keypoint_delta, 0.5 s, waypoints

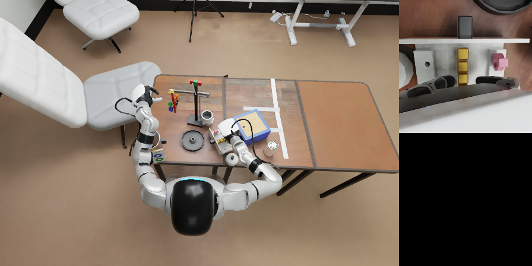R 137 1027 548, -10 99 10, -39 -13 91, 29, tips -20 113 170, -21 154 174, -20 111 95, -39 113 88, -57 125 83. L -192 840 675, 62 64 45, -55 -5 83, 20, tips 5 119 168, 5 151 171, 13 112 98, 34 115 95, 53 125 92. Camera 1067, 0 87 49, 100 0 0

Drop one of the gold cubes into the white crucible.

R496521496511499510516500502l500500500 L500500500497500505503500495t500501500i500499500
